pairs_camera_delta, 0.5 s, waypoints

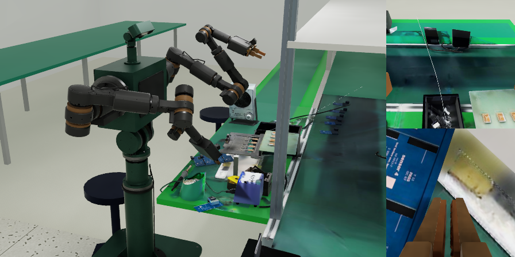R 110 152 2014, 55 65 52, 50 24 -83, 2. L 313 -339 2040, 87 45 -17, -34 31 -89, 72. Camera 857, 0 -94 -34

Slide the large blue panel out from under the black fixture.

R: position x=+0 y=+5 z=+2 rotation rx=+0.0 ry=-0.1 rz=-0.1 grip=-1 | L: rotation rx=+0.0 ry=+0.0 rz=+0.1
